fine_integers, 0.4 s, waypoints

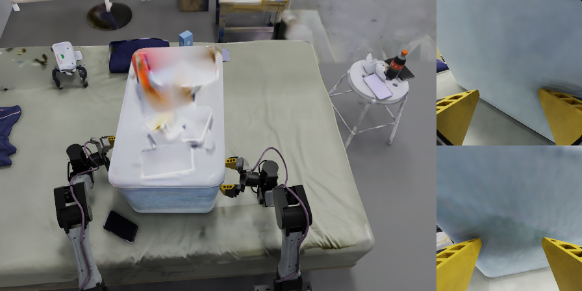R 412 -125 155, 21 98 -1, 98 -21 -3, 93. L 563 259 131, 39 -92 -1, -92 -38 7, 94. Camera -245 -8 1354, 55 -8 -83, -8 -100 4
41207,-12460,15455,-13808,-10816,-13325,9305,56259,25919,13109,15210,-9408,14411,9362

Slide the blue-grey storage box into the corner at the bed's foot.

39690,-9876,15468,-13323,-11205,-12929,9440,54817,23381,14289,14433,-10153,13987,9440
